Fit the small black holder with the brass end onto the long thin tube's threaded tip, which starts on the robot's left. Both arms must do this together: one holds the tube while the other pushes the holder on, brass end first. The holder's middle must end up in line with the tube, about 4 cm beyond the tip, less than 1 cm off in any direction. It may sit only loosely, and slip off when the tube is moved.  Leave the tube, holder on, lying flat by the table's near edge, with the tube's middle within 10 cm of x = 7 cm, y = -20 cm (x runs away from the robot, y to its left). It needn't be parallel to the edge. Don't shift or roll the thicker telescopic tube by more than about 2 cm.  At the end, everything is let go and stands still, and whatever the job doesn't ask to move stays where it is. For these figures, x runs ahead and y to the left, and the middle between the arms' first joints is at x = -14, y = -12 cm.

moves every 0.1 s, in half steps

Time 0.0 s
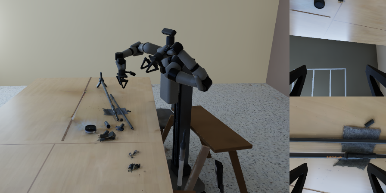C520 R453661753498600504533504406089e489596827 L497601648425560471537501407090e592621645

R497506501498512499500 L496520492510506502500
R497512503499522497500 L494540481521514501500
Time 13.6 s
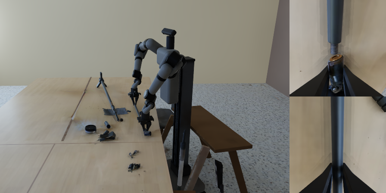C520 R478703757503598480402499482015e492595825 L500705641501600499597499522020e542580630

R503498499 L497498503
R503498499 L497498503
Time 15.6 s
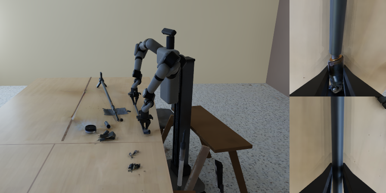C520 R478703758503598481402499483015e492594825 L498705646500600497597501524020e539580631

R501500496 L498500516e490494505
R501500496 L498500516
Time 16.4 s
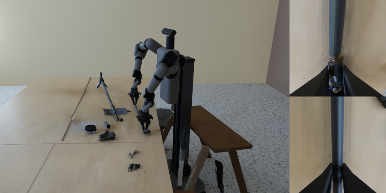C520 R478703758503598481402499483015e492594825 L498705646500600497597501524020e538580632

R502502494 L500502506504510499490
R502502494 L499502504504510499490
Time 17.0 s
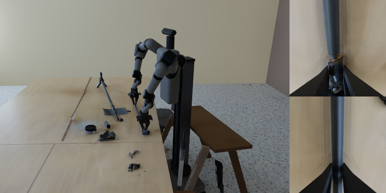C520 R478704758503598481402500483015e491595825 L498706646501600499599499514020e535579633

R503508492e489498490 L504506495500508500490
R498506495 L500506494499506502490
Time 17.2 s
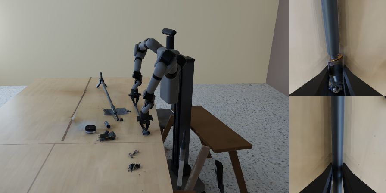C520 R479705758503598481401500483015e491595824 L498706646501600499599499512020e534578634

R498508495 L496504492499506502490
R499506496 L498504493
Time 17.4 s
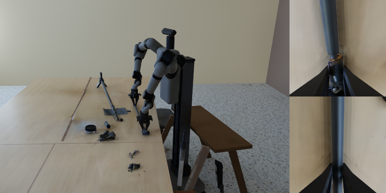C520 R478705758503598481402500483015e490595823 L498706646500600499599500511020e534578634

R499504496 L501504496
R501504496 L503504497
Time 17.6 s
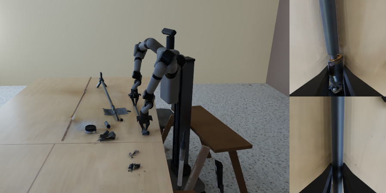C520 R478705758503598481402499483015e490595823 L498706646500600499599500510020e534578634

R499504496 L504504499
R499504496 L503504499
R501504496 L503504497
R501504496 L503504499
R501504496 L503504499
R501504496498500499526 L504504499
R501504496498500499526 L503504499
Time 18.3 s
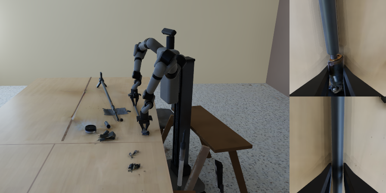C520 R478705757503598480402500482027e490595823 L498706646500600499600500510020e534578634

R501504498498500499522 L502504501
R497502509 L504504499
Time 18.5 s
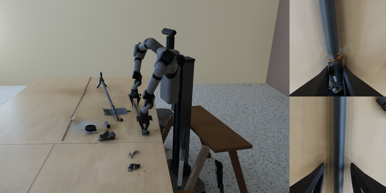C520 R479705756504598479402500482039e490596823 L497706646500600499600500510020e534578634

R497502509 L504504499
R497502508 L504504499
R498502506 L505504498
L504504499501502498525
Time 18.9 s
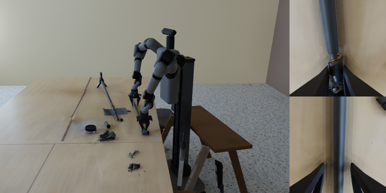C520 R479705756504598479402500482039e490596823 L497706646500600500600500509021e534578634

L503504499501502498525
L503502499500500500521
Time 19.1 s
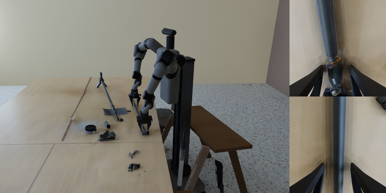C520 R479705756503598479402500482039e490596823 L498707646500600501600500509042e534578634

L500500494
L502500494
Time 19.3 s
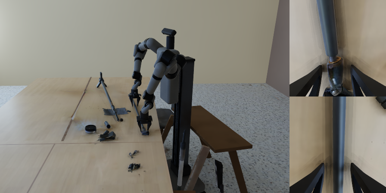C520 R479706756503598479402500482039e490596823 L498707646500600500600500509043e534578634

L501500496
L503500497
R500490500 L501488496
R500478500 L501478496
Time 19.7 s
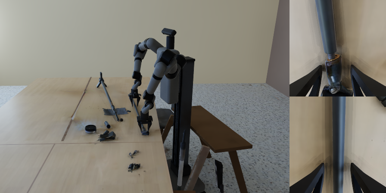C520 R478705757503598479402499482039e490595823 L498706645500600500600500509043e534577634

R500470500 L494470498
R499466496 L492466499
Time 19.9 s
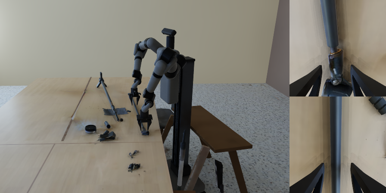C520 R478702756502598479402498482039e491593824 L497703645499600499600501509043e535575634

R502458501 L491458495
R500448500 L486448493
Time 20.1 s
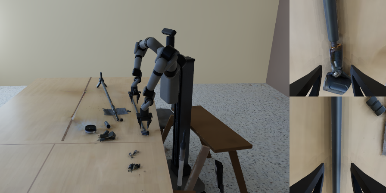C520 R478698756503598479402499482039e492590825 L497699644500600499600501509043e535571635

R496448499 L480448491
R498456499 L482454491
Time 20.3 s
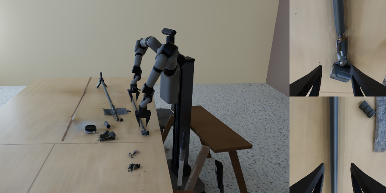C520 R477693756502598478402498482039e494586825 L495694642499600499600501509043e536567637

R501476503e504472495 L494476500
R504492501e498484493 L499490504
